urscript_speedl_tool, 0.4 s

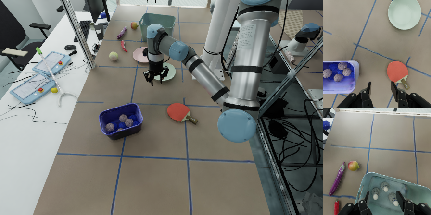R -83 674 1663, -1 97 23, 100 0 5, 68. L -22 691 663, 0 100 0, 93 0 36, 52. Camera 988, 1 82 58, 100 -1 0

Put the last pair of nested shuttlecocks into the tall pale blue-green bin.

speedl(in_tool([0.000, -0.001, 0.000, 0.00, 0.00, 0.00]), a=5) # right
rq_move(58) # right
speedl(in_tool([0.000, 0.000, 0.000, 0.00, 0.00, 0.00]), a=5) # left
rq_move(103) # left
